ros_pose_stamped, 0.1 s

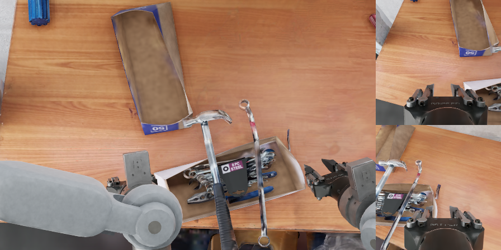R 427 -257 129, 57 20 -80, 34 -94 0, 36. L 389 119 129, 42 23 -88, 22 -96 -15, 37. Camera 113 -12 1240, 33 1 -94, 3 -100 0
right_pose: {position: {x: 0.4270, y: -0.2568, z: 0.1289}, orientation: {x: -0.934, y: -0.161, z: -0.313, w: 0.056}}
right_gripper: {position: 0.0359}
left_pose: {position: {x: 0.3885, y: 0.1193, z: 0.1292}, orientation: {x: -0.964, y: -0.090, z: -0.229, w: 0.098}}
left_gripper: {position: 0.0366}

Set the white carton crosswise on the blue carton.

right_pose: {position: {x: 0.4286, y: -0.2487, z: 0.1231}, orientation: {x: -0.939, y: -0.167, z: -0.297, w: 0.048}}
left_pose: {position: {x: 0.3862, y: 0.0890, z: 0.1222}, orientation: {x: -0.965, y: -0.103, z: -0.212, w: 0.113}}
left_gripper: {position: 0.0358}
